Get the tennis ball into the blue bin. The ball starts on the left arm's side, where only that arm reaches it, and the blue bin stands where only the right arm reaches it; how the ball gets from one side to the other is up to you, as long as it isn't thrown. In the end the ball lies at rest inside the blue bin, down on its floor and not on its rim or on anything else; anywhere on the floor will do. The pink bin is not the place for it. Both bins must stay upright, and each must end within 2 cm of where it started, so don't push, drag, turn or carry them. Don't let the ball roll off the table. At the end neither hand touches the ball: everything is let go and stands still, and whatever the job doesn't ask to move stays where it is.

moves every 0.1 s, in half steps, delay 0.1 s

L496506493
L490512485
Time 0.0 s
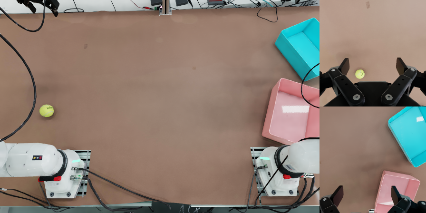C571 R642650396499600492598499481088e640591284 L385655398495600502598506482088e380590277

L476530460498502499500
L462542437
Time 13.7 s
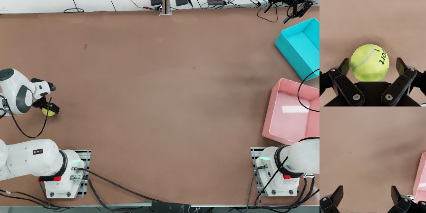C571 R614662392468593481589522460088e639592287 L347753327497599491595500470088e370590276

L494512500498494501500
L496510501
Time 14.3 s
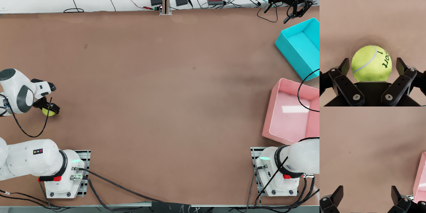C571 R614662392468593481589522460088e639592287 L346755327496599489596501473088e369591279

L500496500
L502496501
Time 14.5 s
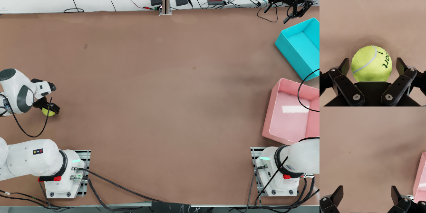C571 R614662392468593481589522460088e639592287 L346755327496599489596501473088e369591279

L502496501
L502496501
L502496501
L502496501
L502496501
R498502499 L502496501500500500460
R496502499499502502500 L502496501500500500460
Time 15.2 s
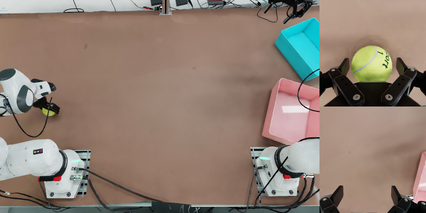C571 R614662392468593481589522460088e639592287 L346755327496599489596501473088e369591279

R488506499499504504500 L502496501500500500460
R480508498498504506500 L502496499500500500460
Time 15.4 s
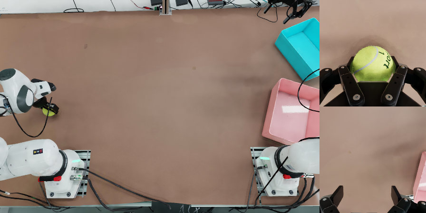C571 R614662392468593481589522460088e639592287 L346755327496599489596501473069e369591279

R469512498496508507500 L502484499500500500460
R463516500495510509500 L502472499500500500460
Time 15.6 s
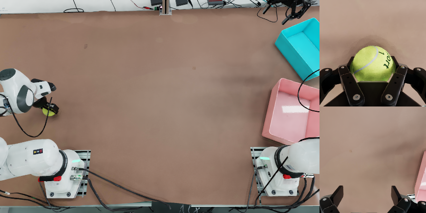C571 R612663391466592480588524459088e639592287 L346755327496599489596501473069e369591279

R452520499494514513500 L514442502
R444526501494518513500 L526416503
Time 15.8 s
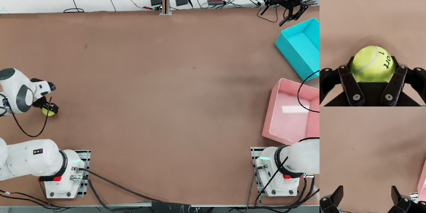C571 R610663391463591479587526458088e639592287 L346754328496599489596501473069e370590277

R435530502492522514500 L558390514
R427534500491524516500 L590372526
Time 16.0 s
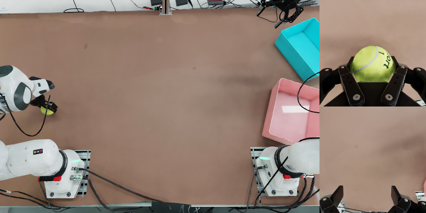C571 R606665390459588478585529455088e639592287 L347749328496599488596501473069e372589271

R419536500491526518500 L625374535504500495490
R415538499490526520500 L651384541505500489490
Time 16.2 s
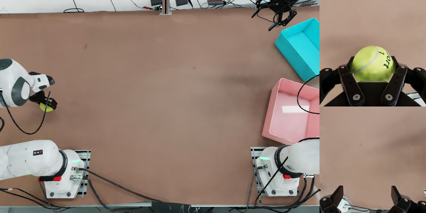C571 R600667389453586478581532451088e639592287 L352740330494599488596502472069e375588261

R414538496488526520500 L665404542504500478490
R414536496488526520500 L670420544504500470490
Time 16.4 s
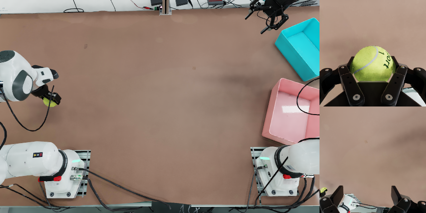C571 R594670389447582479576535446088e638592287 L362731334496599490596501472069e377587251

R416536497488526520500 L673436549502500463490
R415536499488526520500 L677444552503502459490
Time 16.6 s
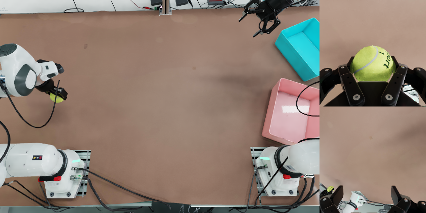C571 R588673388441578479571538441088e638592287 L374724337502600492596495472069e377588246

R415536499486526519500 L678452553502504457490
R415536499486526519500 L680456555502506455490
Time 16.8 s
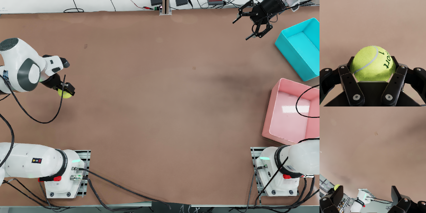C571 R581675387435573480565541436088e637592287 L387720341511599494595487472069e376588245

R415536501486526519500 L680462555502506455490
R414536503486526519500 L681470559502508455490
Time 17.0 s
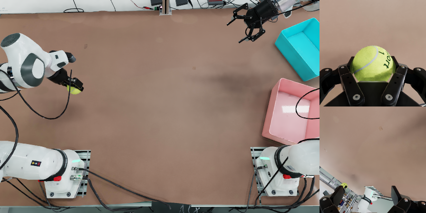C571 R575678386429568481559543432088e637592287 L400716344522598496593478472069e375588246

R413538505486526519500 L680478563500508454490
R413540505486526521500 L680484568502508455490
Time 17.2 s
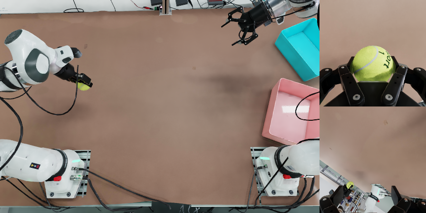C571 R569680385424563483553544427088e636592287 L413712347532595497590468470069e375588248

R413542507486524521500 L679490573502506457490
R412544508486522521500 L678496575504506457490
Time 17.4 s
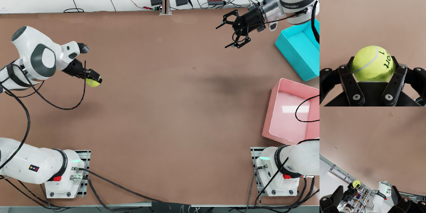C571 R562682384420558486545544423088e635592287 L426709351543590497586459469069e376587253

R414546511488520520500 L680498578503506459490
R413546513488520520500 L682502578505504460490
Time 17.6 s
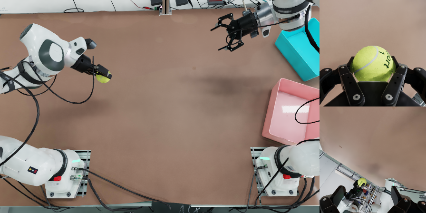C571 R556684384416552489538544418088e634592288 L438707355552585497580450468069e378587259

R415544513488520520500 L683504579507504460490
R419542515490518520500 L683506579507504460490
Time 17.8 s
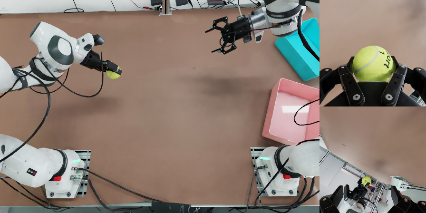C571 R550686383412547491531543415088e633593290 L451705359561579498574442467069e381588265

R423540514491516516500 L683508579507504460490
R429538515492516514500 L685510581507502460490
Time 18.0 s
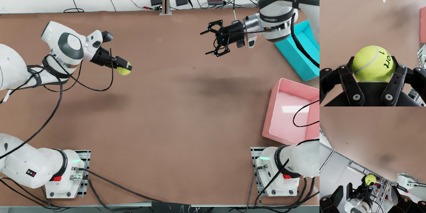C571 R544689383409542494525542413088e631594291 L464703363568573498568436465069e386589271

R434534514494514513500 L685512579508502458490
R437530516495510511500 L688512578506504458490
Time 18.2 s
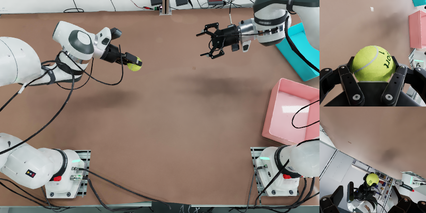C571 R539691383408538497520541411088e630595293 L477702368575566499561430463069e390591278

R442528515496508507500 L685514575506504458490
R446526516499506504500 L678516575505502460490
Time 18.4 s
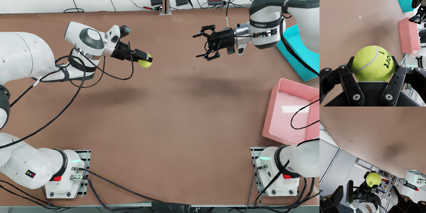C571 R535693383406535498517540410088e629596295 L489700372581558499554425462069e395594284

R451522517 L663518571506500462490
R453518520 L648520565505500466490
